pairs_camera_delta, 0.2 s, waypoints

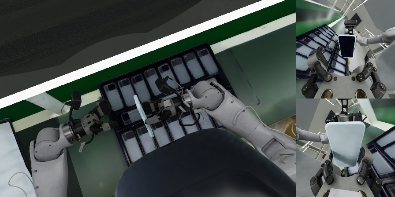R -14 62 821, -95 31 -4, -19 -48 85, 82. L -117 49 783, 90 -43 10, 31 45 -84, 117. Camera 1015, 0 -24 -97

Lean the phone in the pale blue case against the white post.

R: position x=-16 y=+2 z=-6 rotation rx=-1.2 ry=-4.5 rz=+0.5 grip=-21 | L: position x=+15 y=-6 z=+1 rotation rx=+0.1 ry=+1.9 rz=+1.1 grip=-1
